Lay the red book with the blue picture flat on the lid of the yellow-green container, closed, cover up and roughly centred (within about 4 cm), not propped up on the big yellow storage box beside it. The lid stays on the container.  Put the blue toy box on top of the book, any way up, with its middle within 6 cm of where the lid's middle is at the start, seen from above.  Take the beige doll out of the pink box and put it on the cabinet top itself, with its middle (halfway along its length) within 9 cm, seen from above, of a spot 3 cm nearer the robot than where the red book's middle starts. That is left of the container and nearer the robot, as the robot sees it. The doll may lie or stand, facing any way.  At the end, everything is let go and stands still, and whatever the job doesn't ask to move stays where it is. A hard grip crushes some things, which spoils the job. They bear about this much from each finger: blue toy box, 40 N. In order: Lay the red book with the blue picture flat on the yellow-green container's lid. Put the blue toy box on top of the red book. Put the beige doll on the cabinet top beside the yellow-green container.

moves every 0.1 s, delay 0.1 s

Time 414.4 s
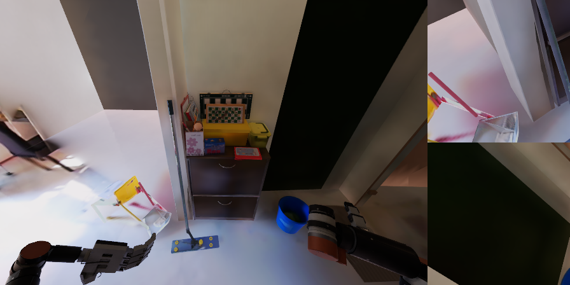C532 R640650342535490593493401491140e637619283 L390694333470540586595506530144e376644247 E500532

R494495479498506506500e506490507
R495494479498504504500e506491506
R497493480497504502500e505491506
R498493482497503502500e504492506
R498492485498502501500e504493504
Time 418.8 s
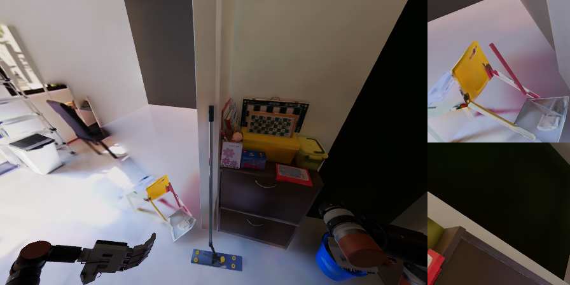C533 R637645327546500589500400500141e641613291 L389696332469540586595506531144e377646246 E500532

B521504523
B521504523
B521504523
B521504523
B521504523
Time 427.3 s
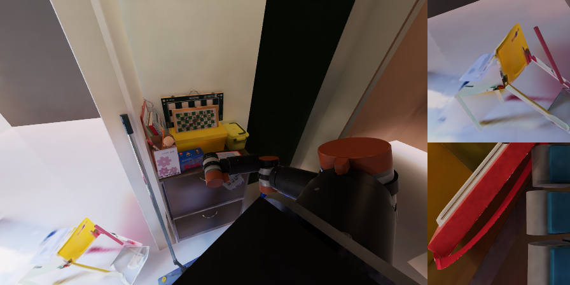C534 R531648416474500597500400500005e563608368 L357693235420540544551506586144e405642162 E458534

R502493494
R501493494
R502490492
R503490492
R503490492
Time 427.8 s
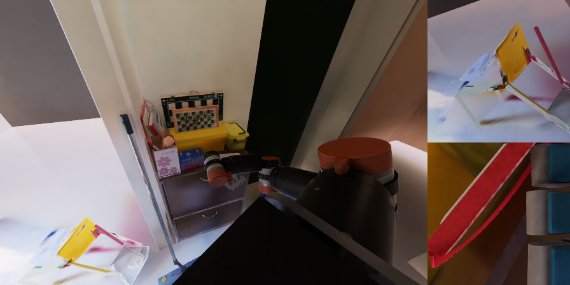C534 R532643412474500597500400500005e563608368 L357693235420540544551506586144e405642162 E458534

R501493494
R500498497
Re501496503
Re501496504
hold
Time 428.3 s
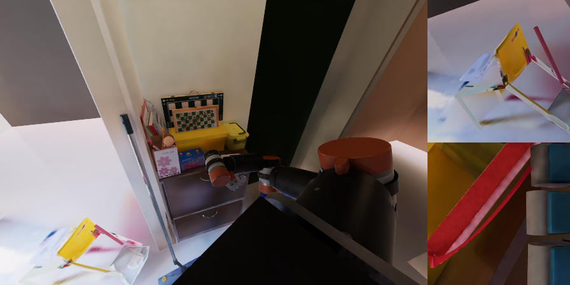C534 R532642410474500597500400501005e564607368 L357693235420540544551506586144e405642162 E458534

hold
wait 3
R499504502
R499507504
R500507504
R499507503
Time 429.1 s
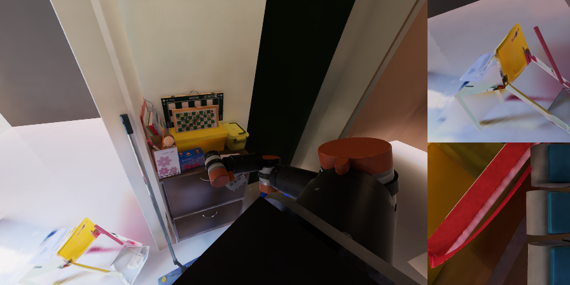C534 R532644411474500597500400500005e564607369 L357693235420540544551506586144e405642162 E458534

R499506503
R500504502
R500504501
R499505502
R499504502
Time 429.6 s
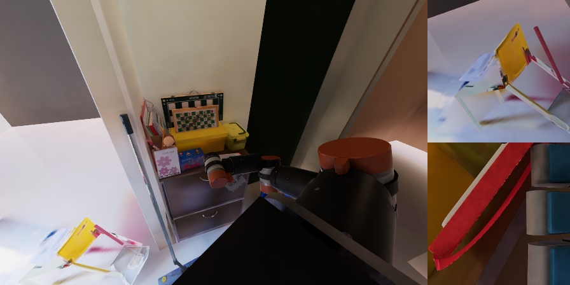C534 R532647412474500597500400500005e564607368 L357693235420540544551506586144e405642162 E458534

R500504502
R500504502
R499503501
R499503501
R500503501
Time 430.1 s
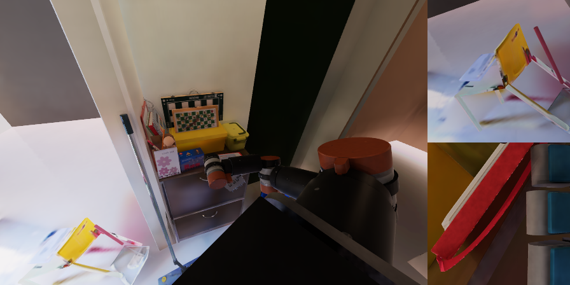C534 R531648413474500597500400500005e564608368 L357693235420540544551506586144e405642162 E458534

R500503501
R500502501
R500502501
R499502501
R500502501
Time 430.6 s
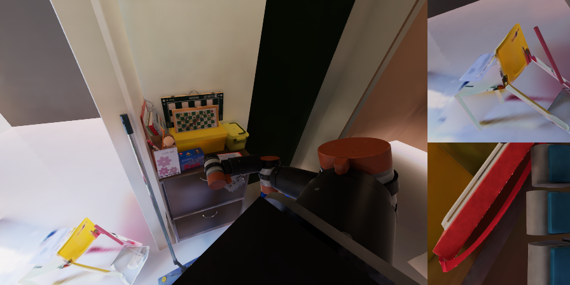C534 R531650414474500597500400500005e564608368 L357693235420540544551506586144e405642162 E458534

R500502500
R500503500
R500503501
R499502501
R499502500
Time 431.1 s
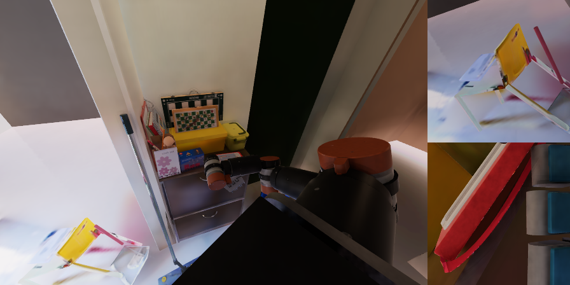C534 R531651414474500597500400500005e564608368 L357693235420540544551506586144e405642162 E458534

R500502500
hold
R500501500500500500533
R500501500500500500533
R500500500500500500515
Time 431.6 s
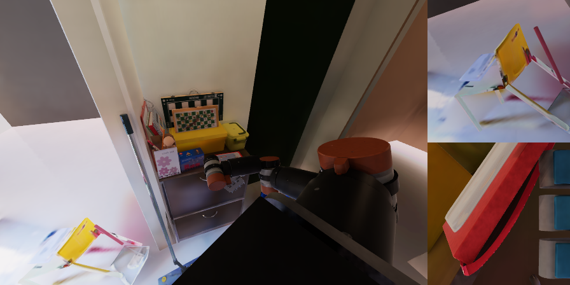C534 R531652414474500597500400500032e564608368 L357693235420540544551506586144e405642162 E458534

hold
hold
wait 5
R500500506
R499501511
R500500507
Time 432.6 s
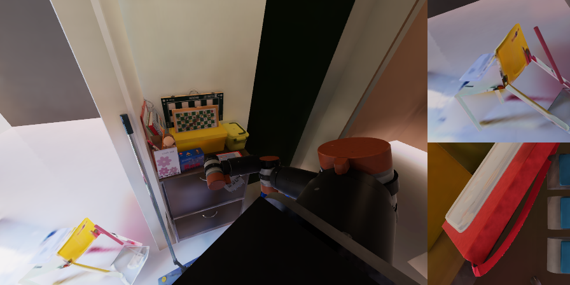C534 R531652417474500597500400501032e564608368 L357693235420540544551506586144e405642162 E458534

R501500502500500500472
R500500500500500500472
hold
hold
hold
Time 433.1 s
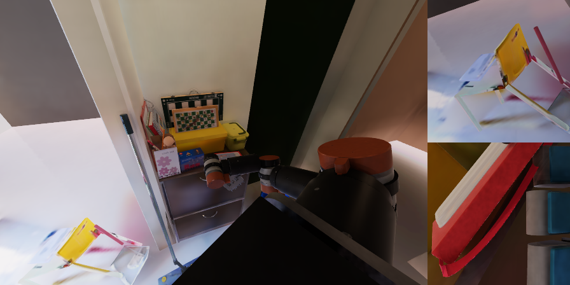C534 R531652417474500597500400500005e564607368 L357693235420540544551506586144e405642162 E458534

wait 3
R501495498
R502489495
R501488495
R501488495
R502487494
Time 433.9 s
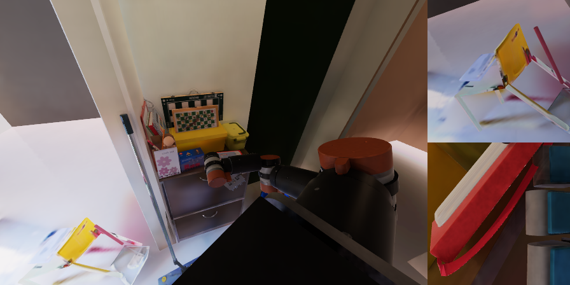C534 R532647415474500597500400500004e564607369 L357693235420540544551506586144e405642162 E458534

R502488495
R501488495
R501491496
R500496498
hold
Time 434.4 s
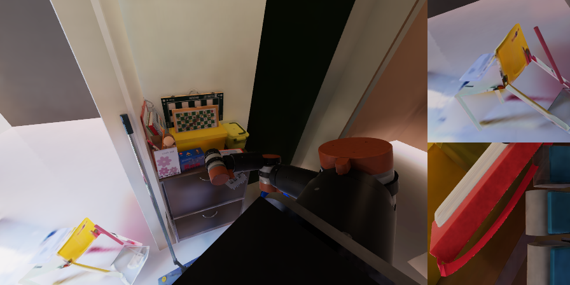C534 R533642412474500597500400500004e564606370 L357693235420540544551506586144e405642162 E458534

hold
hold
R501494499500498500500
R502488498500496500500
R502487498500496500500
R502488498500497500500
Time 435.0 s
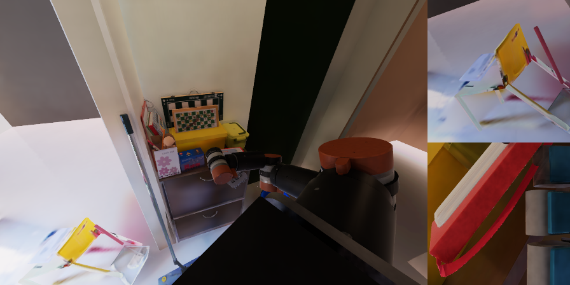C534 R533638412470500595500400500004e566605371 L357693235420540544551506586144e405642162 E458534

R502488497501497500500
R502487497501496500500e505490508
R502487498500496500500e506488510
R502487499500497499500
R503488499500497500500
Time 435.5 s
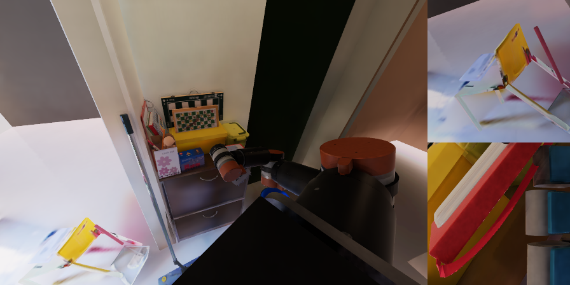C534 R534631410464500593499400500004e568602374 L357693235420540544551506586144e405642162 E458534

R503488499500496500500
R503487499500495500500
R503487499500495500500
R503486500501496500500
R503486500501496500500
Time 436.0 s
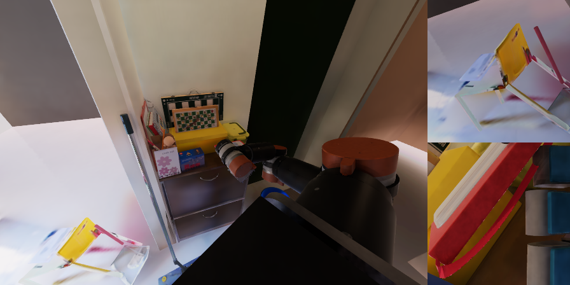C534 R536624409456500590499400500004e572598377 L357693235420540544551506586144e405642162 E458534

R503487499500496500500
R505489502500496500500
R506489506501494500500
R507489506501494499500
R506489507499497498500e511489500 L501497500e500484501
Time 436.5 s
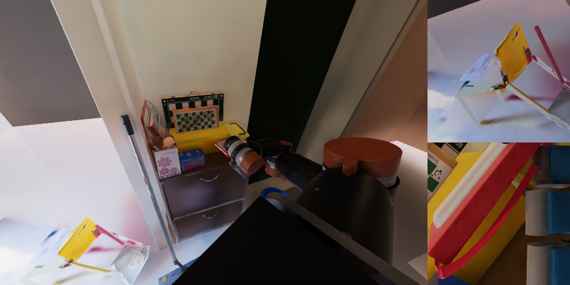C534 R538620411448500585499400499004e576594379 L357695235420540544551506586144e405641162 E458534

R504493504499498500500 Le500484501
R503497499501498501500 L499504500
R505493500501496500500 L500503500
R504493501500496500500 L501504499
R506495504500496500500 L501505499
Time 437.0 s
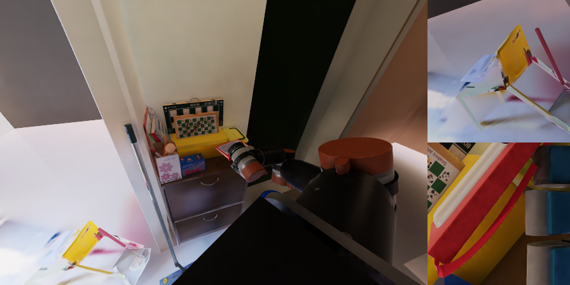C534 R540629407442499582499400498004e583607369 L357705229420540544550506586144e405644157 E458534

R508496509500495500500 L501507500
R509496510500495500500 L501510500
R509496510500495500500 L501510499
R509496510500495500500 L500506500
R509496509500495500500 L500504500
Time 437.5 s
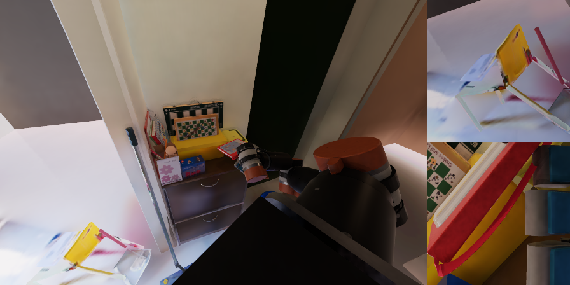C533 R535629417434500575499400498004e583612370 L351708232419540543550506587144e399643161 E458534

R508496510500495500500 L500502500
R508497511500496500500
R509497511500495499500
R509497511500495500500
R509497511501496500500
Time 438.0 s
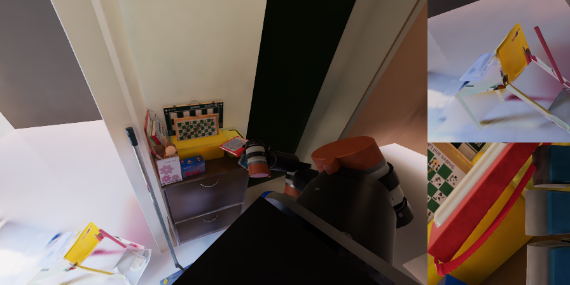C533 R539627423425500566498400498004e592614368 L351709232419540543550506587144e399643161 E458534

R509497512501495500500
R506498508500497500500
R507497508500497499500
R507497510500495500500
R509496511500495500500
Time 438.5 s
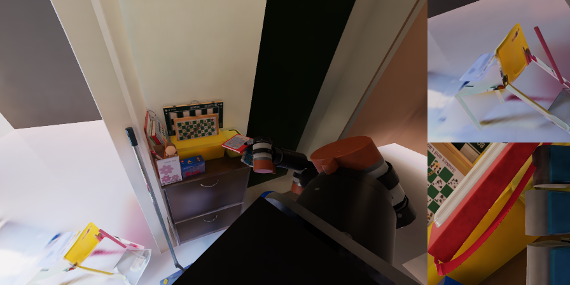C533 R543626428420500560498400497004e601611367 L351709232419540543550506587144e399643161 E458534

R509496512500495499500
R509497512501496500500
R509497511501495500500
R507498508500497499500
R507497508500497500500e506502496
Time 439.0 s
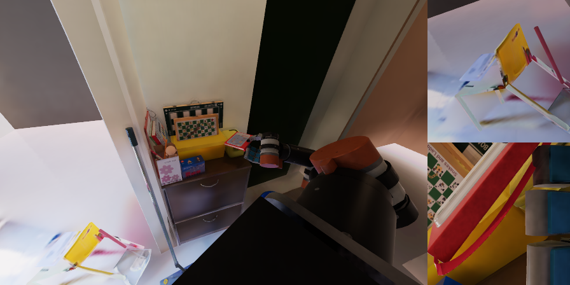C533 R547625434415500552498400497004e611607366 L351709232419540543550506587144e399643161 E458534

R506496510500495500500e510501494
R508498511500495500500
R509497512501495500500
R510496512500495500500
R509496511500495499500
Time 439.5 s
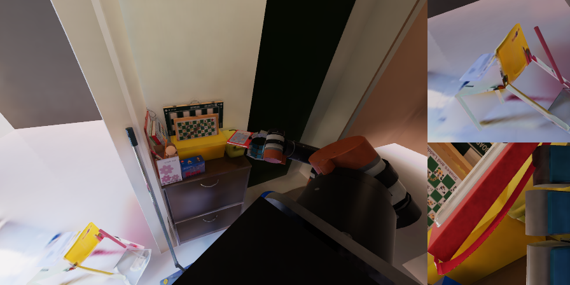C533 R550623440409500542498400496004e617605364 L351709232419540543550506587144e399643161 E458534

R507497508e504501497
R506498508500497500500e503502496
R506498510500495500500
R509497512500495500500
R509496512500495500500
